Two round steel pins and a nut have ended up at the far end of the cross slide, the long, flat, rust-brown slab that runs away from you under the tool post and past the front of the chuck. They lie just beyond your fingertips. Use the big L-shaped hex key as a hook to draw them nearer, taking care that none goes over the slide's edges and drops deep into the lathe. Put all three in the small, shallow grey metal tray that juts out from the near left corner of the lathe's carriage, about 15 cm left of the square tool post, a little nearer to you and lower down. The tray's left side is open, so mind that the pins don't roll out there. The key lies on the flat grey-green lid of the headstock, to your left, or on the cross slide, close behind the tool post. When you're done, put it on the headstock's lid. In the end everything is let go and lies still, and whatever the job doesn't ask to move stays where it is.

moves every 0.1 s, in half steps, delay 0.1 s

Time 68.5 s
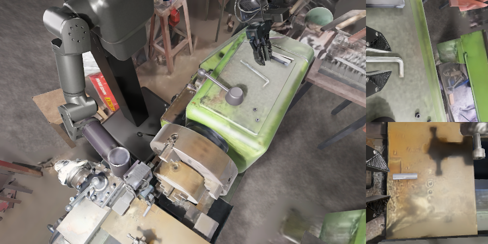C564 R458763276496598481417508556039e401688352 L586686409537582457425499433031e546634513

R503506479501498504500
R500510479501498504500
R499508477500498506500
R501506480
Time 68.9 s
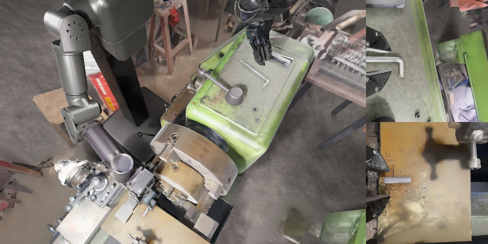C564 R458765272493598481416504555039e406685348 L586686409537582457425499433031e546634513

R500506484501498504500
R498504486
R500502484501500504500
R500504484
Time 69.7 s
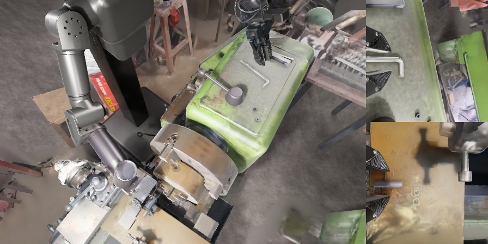C564 R458767267489598482415500553039e412681344 L586686409537582457425499433031e546634513

hold
R499512499
R497524497
R497532497
R497532497
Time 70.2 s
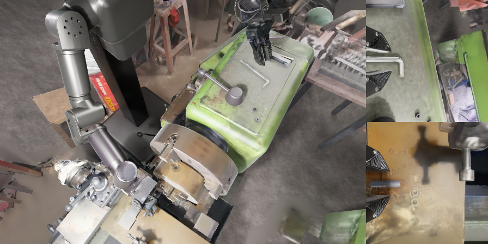C564 R457771267489598482415501553039e413681343 L586686409537582457425499433031e546634513

R497532497
R499530499
R500518500501502501461
R501504501501502501461
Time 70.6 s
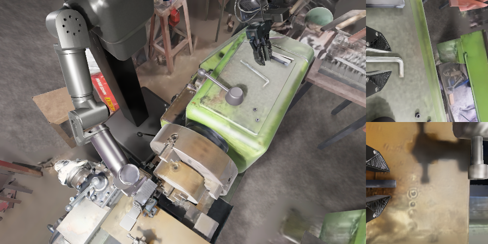C564 R457777266489598482415500553034e417679342 L586686409537582457425499433031e546634513

R503498497500500500472
R501500499500500500488
R500500500500500500488
R500500500500500500488
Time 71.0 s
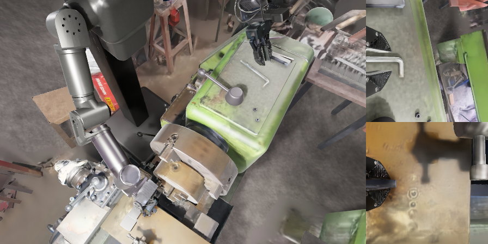C564 R457777266488598482415500553013e418678342 L586686409537582457425499433031e546634513

R500482500
R500464500
R499456496
R497458497
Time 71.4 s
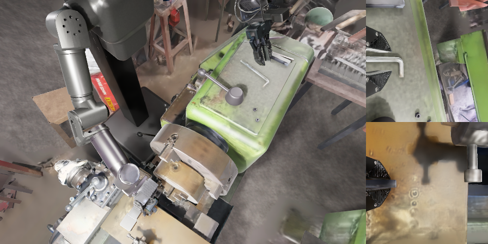C564 R457772266488598482415499553013e416679342 L586686409537582457425499433031e546634513

R499476499
R499494499
hold
hold
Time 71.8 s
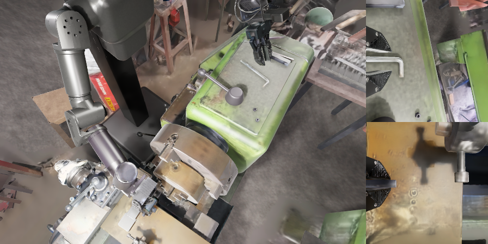C564 R457768266488598482415500553013e411681344 L586686409537582457425499433031e546634513

hold
R507482526495506486490
R517462549489512472490
R506466564489512472490
R500474569492510475490
R492478569493508480490
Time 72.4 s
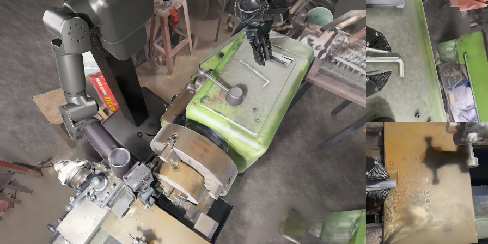C564 R460761274503597475421518559013e400689354 L586686409537582457425499433031e546634513

R485482570493508483490
R478486568494510487490
R472490568495508488490
R468494566496508493490
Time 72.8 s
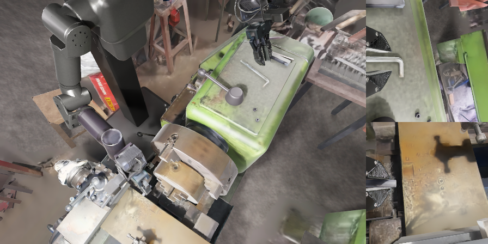C564 R458756287514594470428530562013e388694369 L586686409537582457425499433031e546634513

R461498564496508496490
R459502563499506496490e440490550
R455506561500506497490e438484542
R453510558500504503490
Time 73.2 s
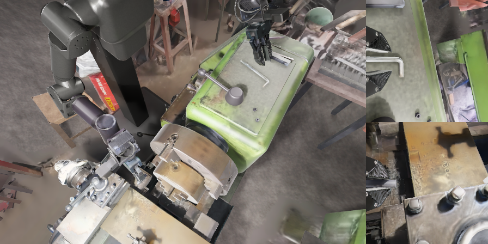C564 R451755299516593466433535565013e378694382 L586686409537582457425499433031e546634513

R454512560
R453516555503504503490
R446518551502506506490
R446520548504504507490e455474524
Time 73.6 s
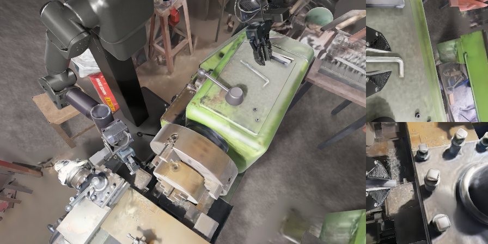C564 R441757310513593466434533567013e369691390 L586686409537582457425499433031e546634513

R448522546504504507490e452472516
R447526542505502509490
R447530542505502509490
R446532535506502510490
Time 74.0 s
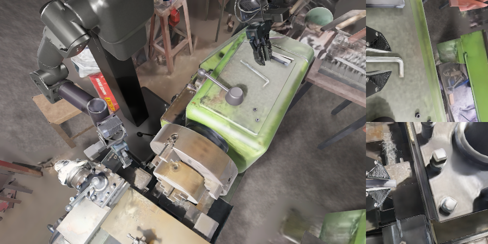C564 R431762318507595469434528570013e362687395 L586686409537582457425499433031e546634513

R444534534508502512490
R445540528508502512490
R442544525508502512490e482486495
R444546518509502513490e485490484
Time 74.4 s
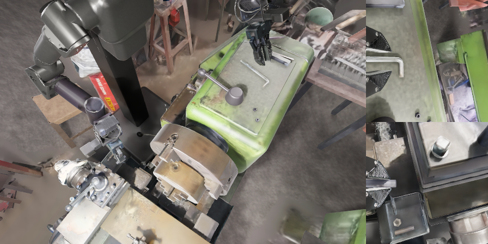C564 R420769324500596473433520572013e359684397 L586686409537582457425499433031e546634513

R447548515510500515490
R453552510512500513490
R456554502512502513490
R465556496509502513490
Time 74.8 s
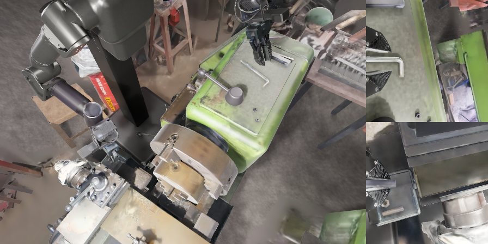C564 R410779327490598481433508574013e357683394 L586686409537582457425499433031e546634513

R473556494509500510490
R487546498504500504490
R496536496
R501534501
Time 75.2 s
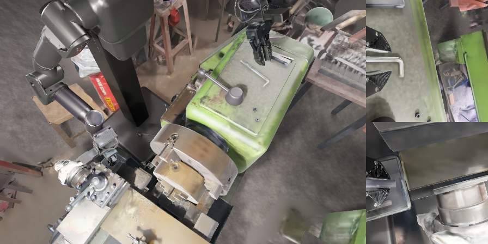C564 R405789326485598485433501574013e360686391 L586686409537582457425499433031e546634513

R503534500
R503520500501498501514
R503508500501498501510
R501500499500500500508
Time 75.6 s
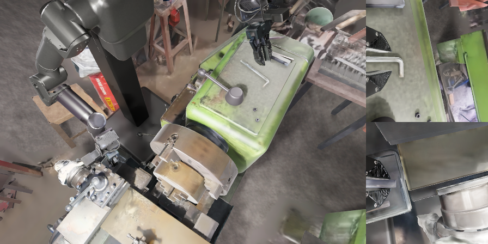C564 R405794327484598486433500574017e363687390 L586686409537582457425499433031e546634513

hold
hold
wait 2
R500474500
R500448500
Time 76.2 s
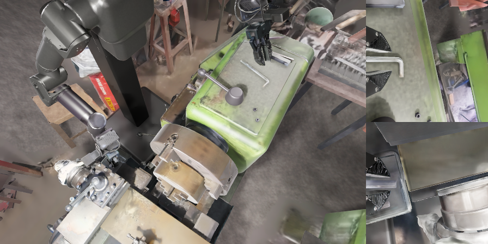C564 R405793327484598486433500574022e362687390 L586686409537582457425499433031e546634513

R500418497499500499518
R499400499499500499518
R499436499499500499513
R499482499500500500505
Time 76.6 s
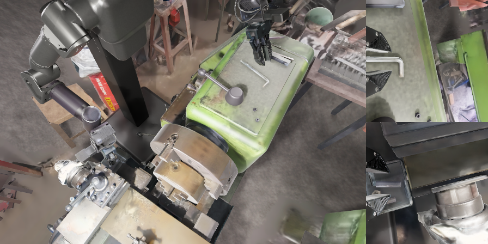C564 R405778326485598485433501574037e357683391 L586686409537582457425499433031e546634513

hold
hold
hold
hold
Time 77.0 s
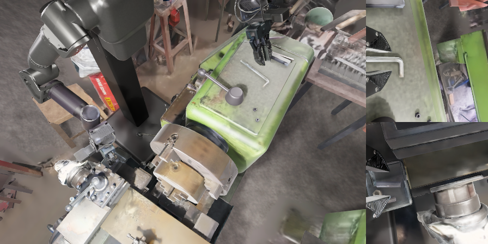C564 R405777326485598486433500574040e356682391 L586686409537582457425499433031e546634513

hold
hold
hold
hold
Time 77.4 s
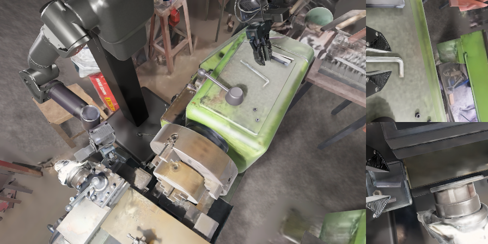C564 R405777327485598486433500574040e356682391 L586686409537582457425499433031e546634513

hold
hold
hold
hold
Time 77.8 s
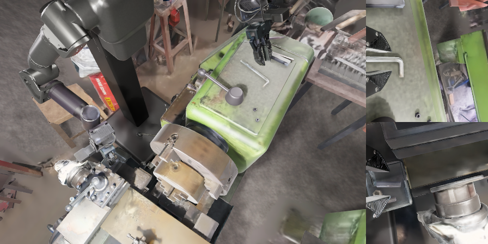C564 R405777327485598486433500574040e356682391 L586686409537582457425499433031e546634513

hold
hold
hold
hold
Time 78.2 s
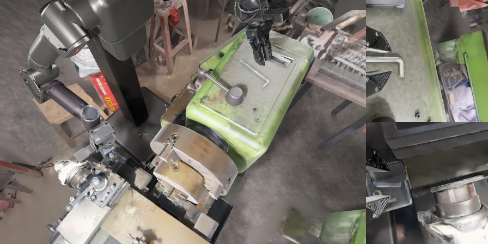C564 R405777327485598486433500574040e356682391 L586686409537582457425499433031e546634513

done
